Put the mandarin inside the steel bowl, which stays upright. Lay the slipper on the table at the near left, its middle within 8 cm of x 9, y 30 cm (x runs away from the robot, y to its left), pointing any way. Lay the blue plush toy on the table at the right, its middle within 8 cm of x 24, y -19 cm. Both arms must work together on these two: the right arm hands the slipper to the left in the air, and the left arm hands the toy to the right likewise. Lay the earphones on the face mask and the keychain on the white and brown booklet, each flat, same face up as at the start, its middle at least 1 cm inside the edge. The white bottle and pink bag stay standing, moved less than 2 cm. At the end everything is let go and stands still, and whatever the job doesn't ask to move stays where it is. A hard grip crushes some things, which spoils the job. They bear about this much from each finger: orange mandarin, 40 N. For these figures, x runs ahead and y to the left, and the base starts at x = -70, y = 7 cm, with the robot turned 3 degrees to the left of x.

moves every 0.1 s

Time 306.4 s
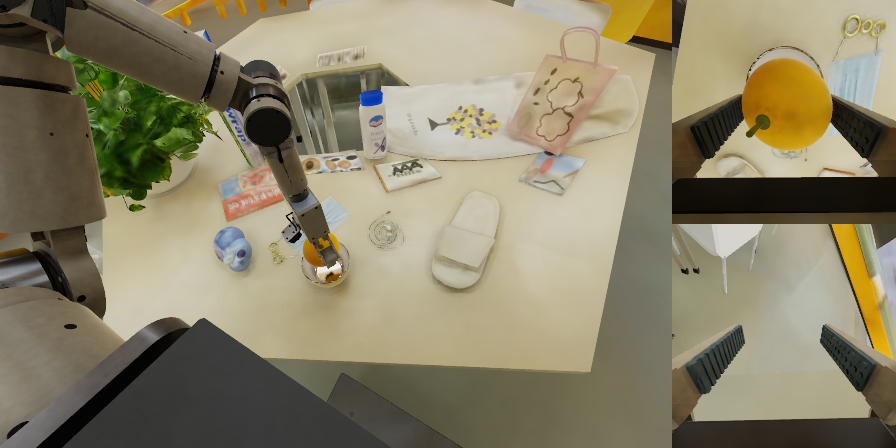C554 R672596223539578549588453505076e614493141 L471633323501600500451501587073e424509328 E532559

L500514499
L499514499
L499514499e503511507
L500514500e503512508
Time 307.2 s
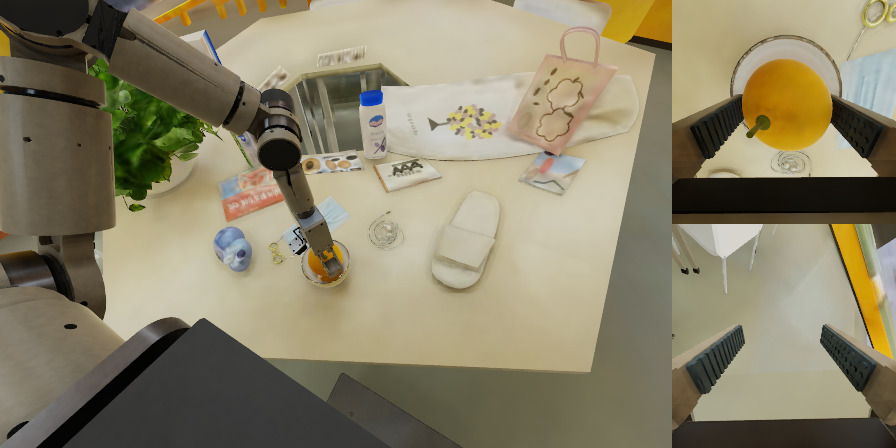C554 R672596223539578549588453505076e614493141 L471643323501600500451501587073e428515332 E532559

L500502500501500500514
hold
Le497502503
Le497503503
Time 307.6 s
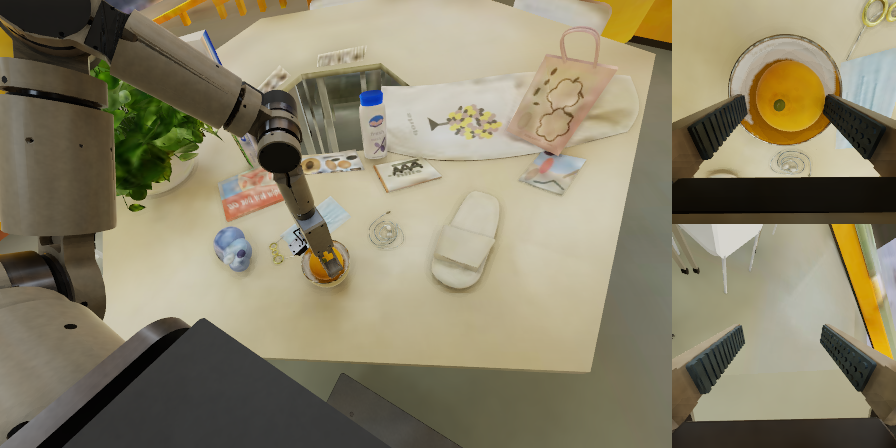C554 R672596223539578549588453505076e614493141 L471643323501600501451500587075e428515332 E532559

hold
hold
L500476500
L500452500
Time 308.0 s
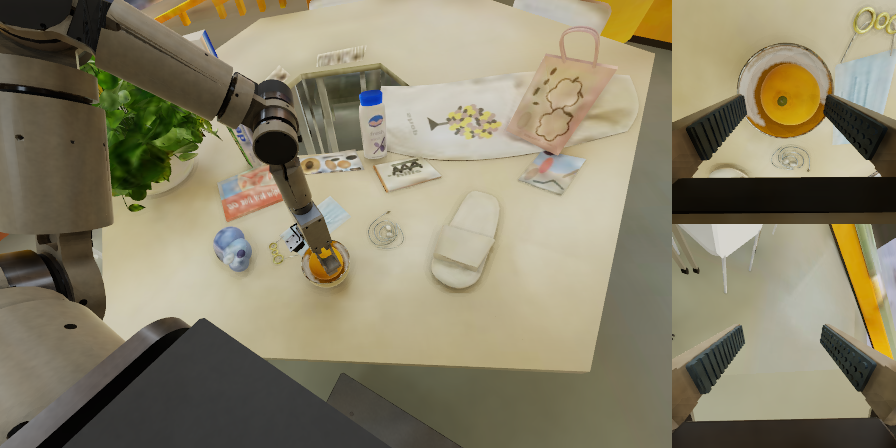C554 R672596223539578549588453505076e614493141 L470636323500600500451500587075e425512330 E532559

L502445501500500499475
L502444501500500499475
L501444502501500499482
L501445502
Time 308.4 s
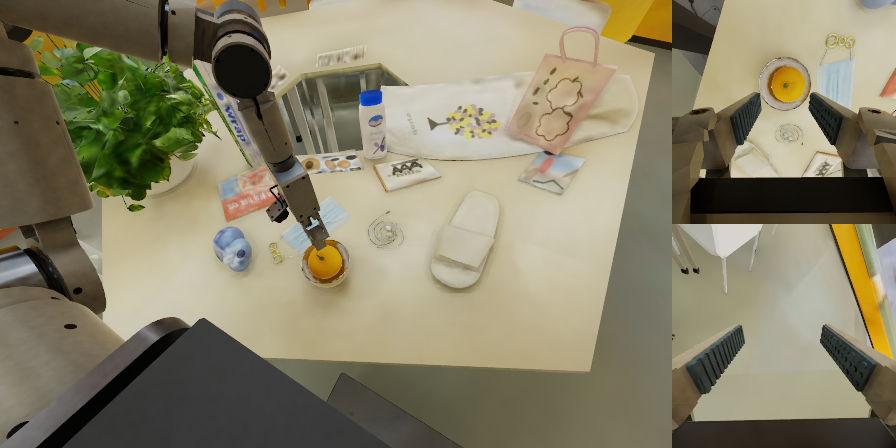C554 R672596223539578549588453505076e614493141 L470612323500600500451500587050e414502325 E532559

L501469501
L501493501
hold
hold
R500500502499500500500e500498505
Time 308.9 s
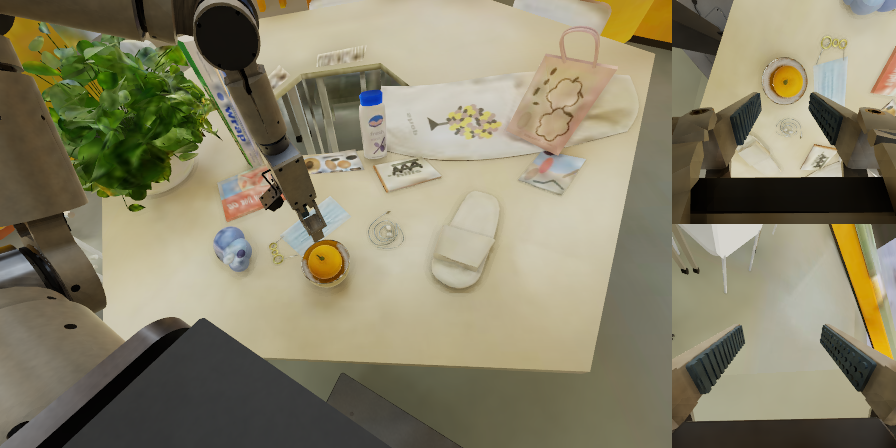C554 R672596223539578549588453506076e614493142 L471607323501600500451500587050e412500323 E532559

R498498508498499499500e499495511
R494496516498498497500e499493517
R489496524497497497500e499492523
R484497532497496497500e498490533
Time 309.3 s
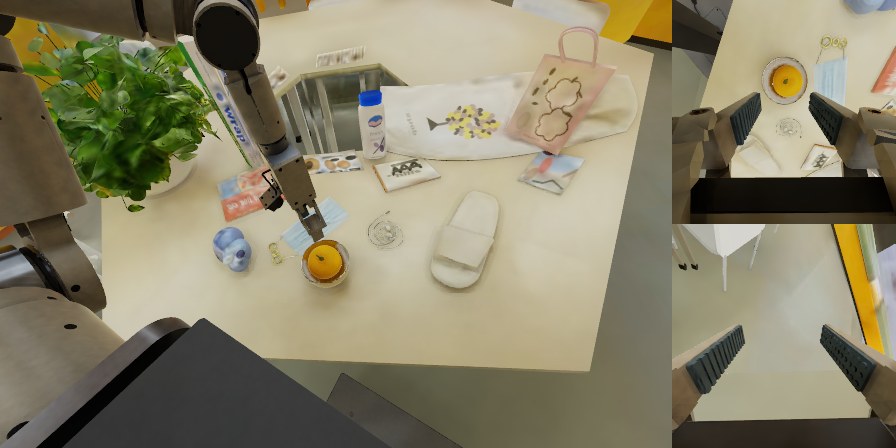C554 R669595231540579547586450510076e614490151 L471607323501600501451500587050e412500323 E532559

R477500540497495496500e499491538
R467503548498493497500e498493545
R457508554499491499500e498496548
R446514557500490501500e498499551
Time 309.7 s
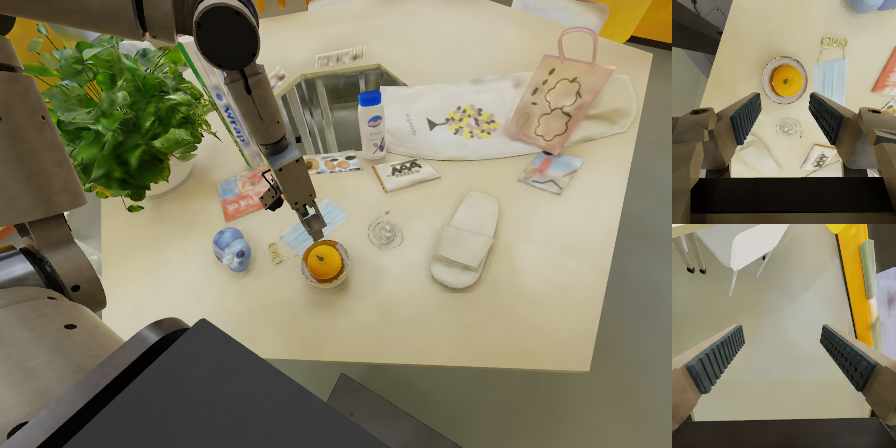C554 R653597253537578550583448520076e613487170 L471607323501600501451500587050e412500323 E532558

R435518557501489503500e498503552
R426521553502488506500e498507551
R418524548502488509500e498511549
R415524540502489510500e497513546
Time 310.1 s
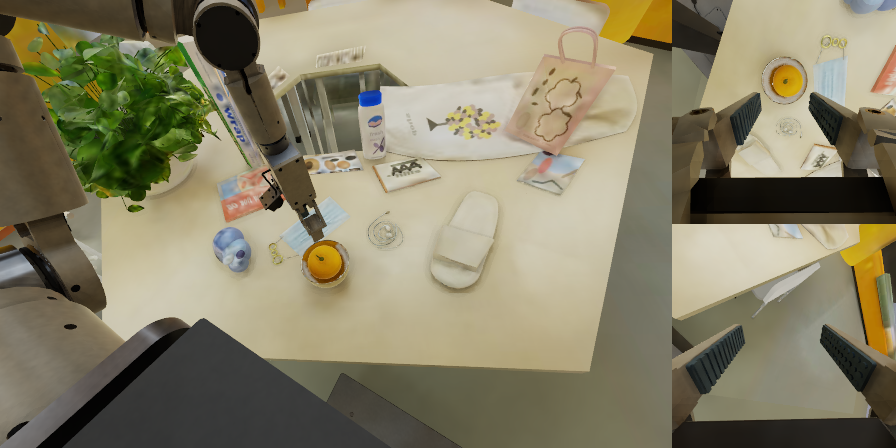C554 R620606276520579558583455533076e612491191 L471607323501600501451500587050e412500323 E532558

R415521531502490511500e497515541
R423517521501491512500e498515533
R433513515501493511500e498513527
R450509509501495508500e498511520
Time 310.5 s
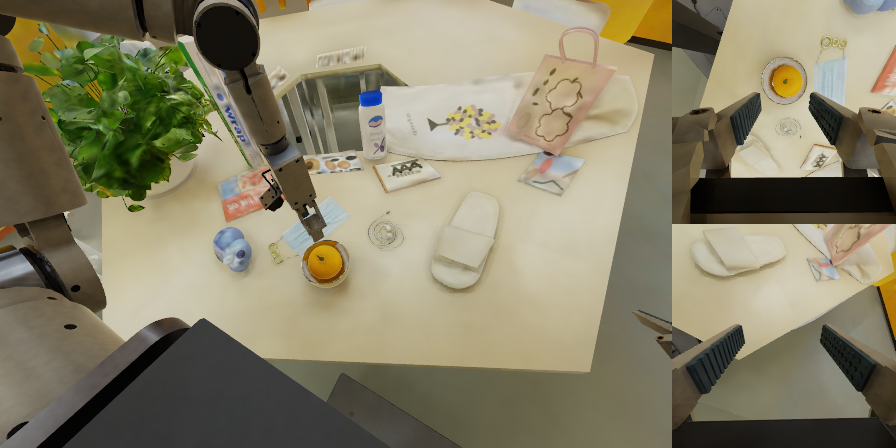C554 R589612285500579561585468542076e611496204 L471607323501600501451500587050e412500323 E532558

R471505504500497505500e498506511
R490502501e499502504
hold
hold
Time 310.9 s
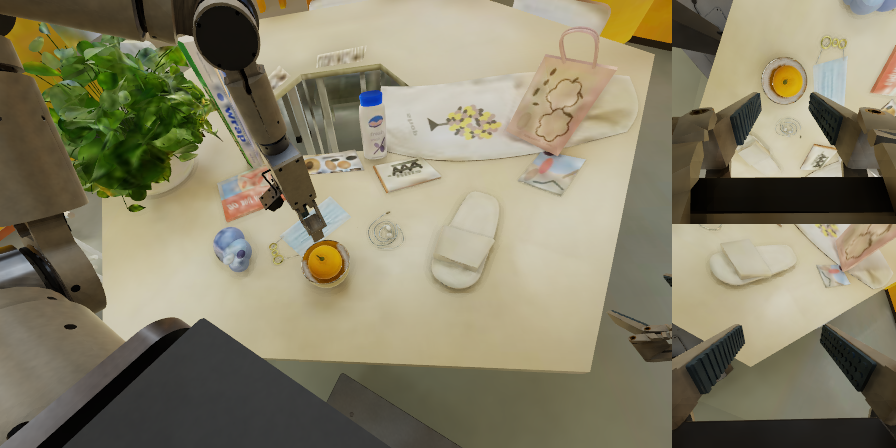C554 R584613286497579561585470543076e610498207 L471607323501600501451500587050e412500323 E532558

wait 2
R499500502501501501500e500502502
R496502508502503502500e500505507
R492506514503505505500e500511515
R487509520503507508500e500516521
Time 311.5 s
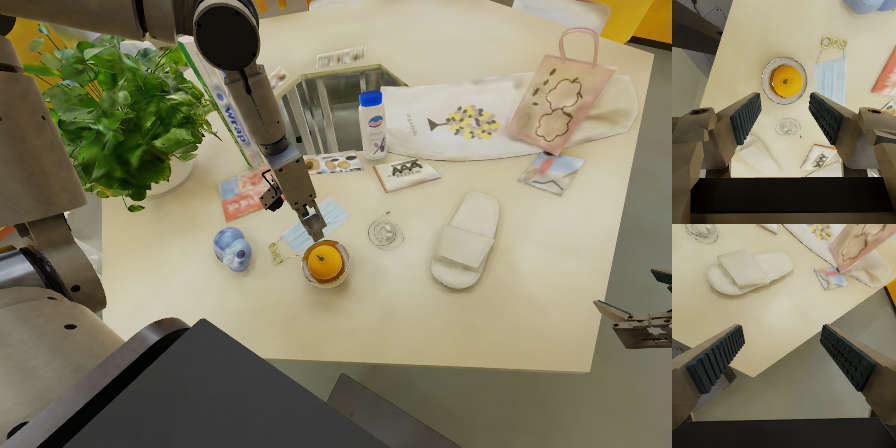C554 R582614290496577564589474536076e611501212 L471607323501600501451500587050e412500323 E532558

R482511525504509510500e500522526
R476513529506511513500e499529531
R471515531506513516500e497534533
R465516531507515519500e495540534
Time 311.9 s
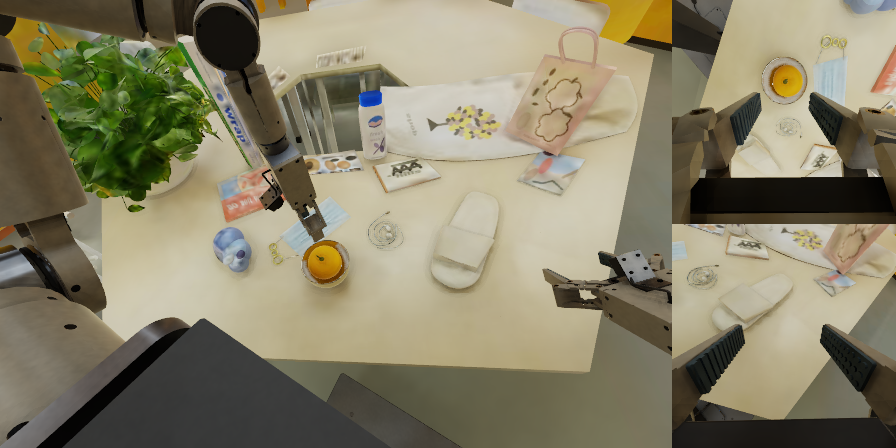C554 R572619304493568573598492517076e610514224 L471607323501600501451500587050e412500323 E532558

R461516531507517522500e493545534
R459516528506518525500e491549531
R459515524506520527500e489553528
R460514520506522529500e486556525
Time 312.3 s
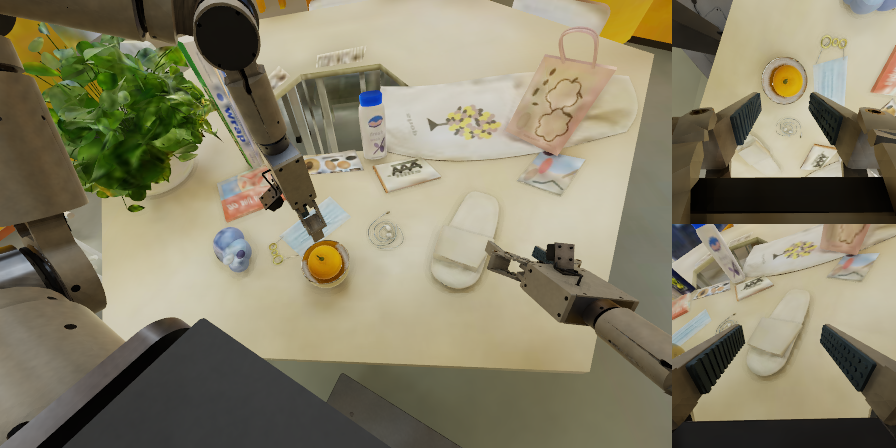C554 R555625316493557582594531488076e605535237 L471607323501600501451500587050e412500323 E532558

R463513515505523531500e483555520
R467513511504524531500e481555515
R472513507503525531500e479554510
R478513501503525530500e478552506
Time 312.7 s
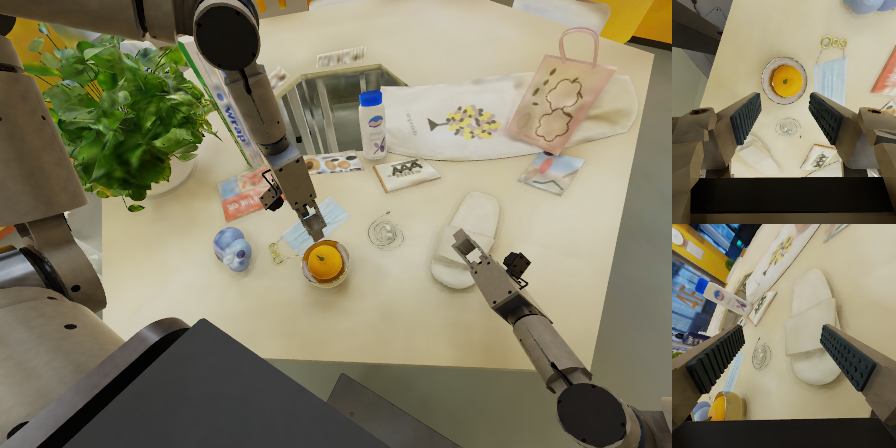C554 R543630321501548588559570461076e597558243 L471607323501600501451500587050e412500323 E532558

R484514497502525529500e477548502
R489515493501525526500e477543499
R493515489500524523500e477538496
R495514487499522520500e480532495
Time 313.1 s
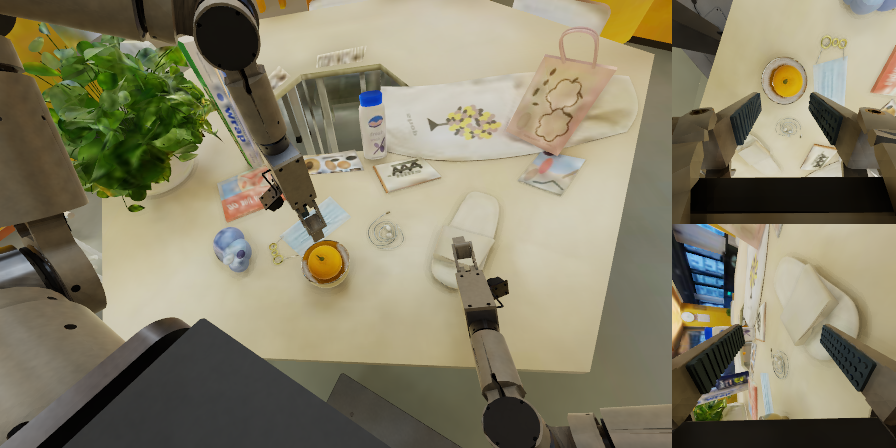C554 R539636318515549586512585449076e588576242 L471607323501600501451500587050e412500323 E532558

R498513487499519517500e482526494
R499511488500515513500e486520495
R500509490500511509500e489514496
R499506494499506505500e494508497
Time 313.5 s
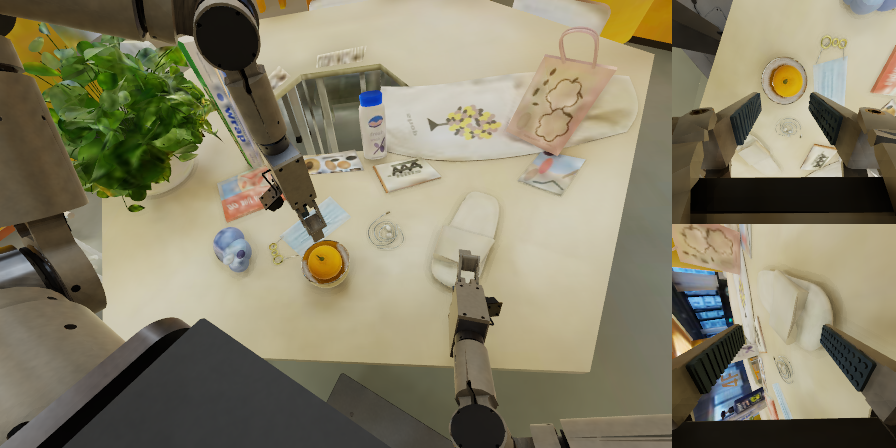C554 R539640313524553581486585449076e582584241 L471607323501600501451500587050e412500323 E532558

R499502498e498503499
hold
hold
hold
hold
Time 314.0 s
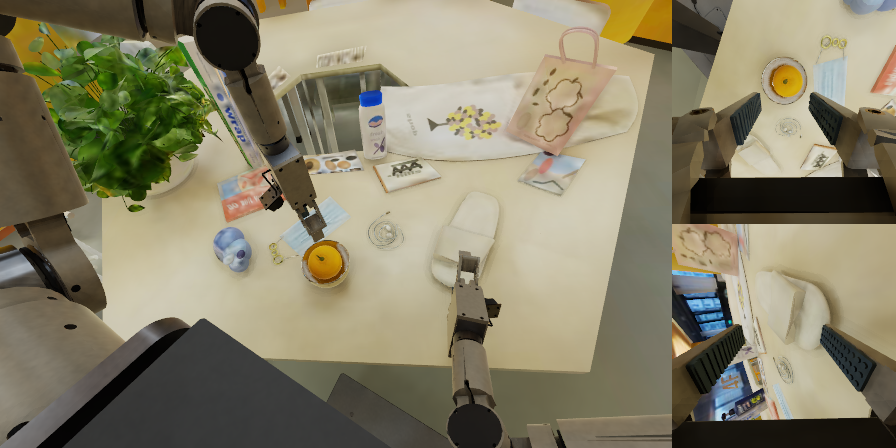C554 R539640313524553581485585449076e582584240 L471607323501600501451500587050e412500323 E532558

R500501501500500500460
R500502503500501500460
R500503504500501500465
R500503504500500500483
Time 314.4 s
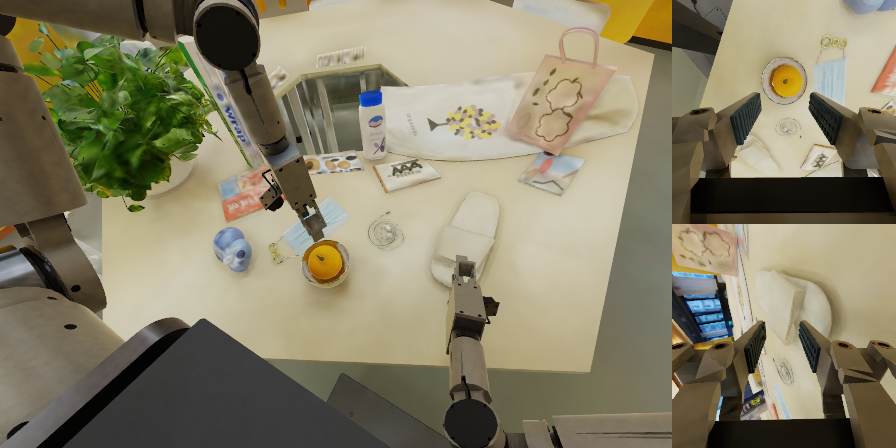C554 R539641314525553581485585449035e581585240 L471607323501600501451500587050e412500323 E532558

R500502503
R500503503e500509496
R501507505e500512495
R503511506
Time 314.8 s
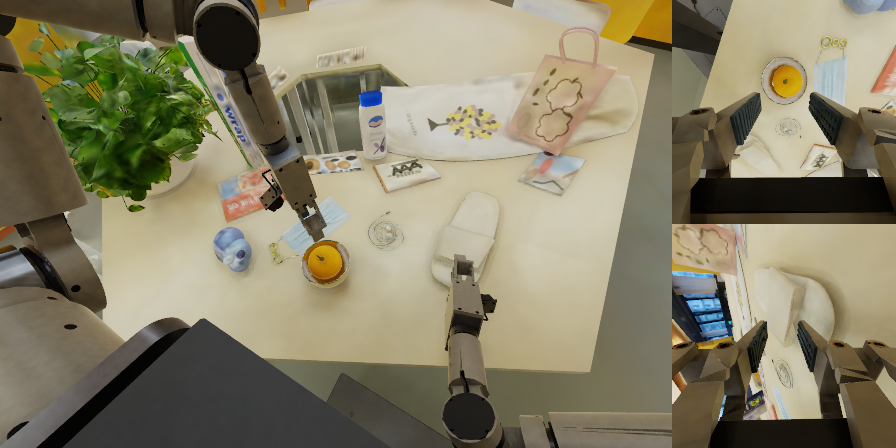C554 R539643316524553581485585449033e581588239 L471607323501600501451500587050e412500323 E532558

R503510506
R502509506
R502508505
R501507504
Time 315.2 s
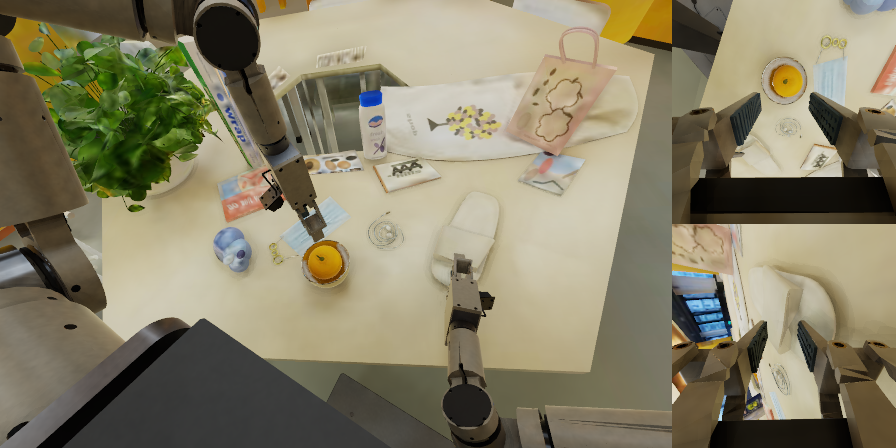C554 R540647318525553581485585449033e581589238 L471607323501600501451500587050e412500323 E532558

R501504505e499507497
R502501506e500506497
R503502506
R502501506
